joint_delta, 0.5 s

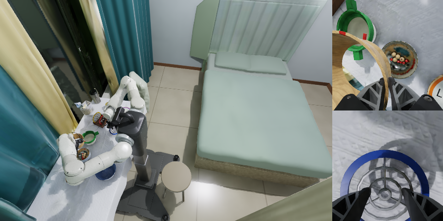R joints 12 -29 -44 -121 46 50 23, 286 -207 43, 1 7 -100, 98 -17 0, 47. L joints -29 -43 34 -102 -14 -4 -56, 456 120 216, 19 -24 -95, -58 75 -31, 3. Camera -374 658 1519, 10 -62 -78, -99 -16 0

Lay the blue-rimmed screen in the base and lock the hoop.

R531471514511555518501455 L496517505500508485497497
